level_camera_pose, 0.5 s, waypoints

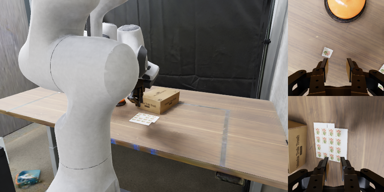R -21 310 806, 8 91 41, -40 41 -82, 20. L -156 331 953, 0 100 0, 100 0 6, 30. Camera 427, 0 34 94, 100 0 0
R495577452508591541460541418020 L461583488500600500600500506030

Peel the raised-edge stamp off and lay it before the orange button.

done
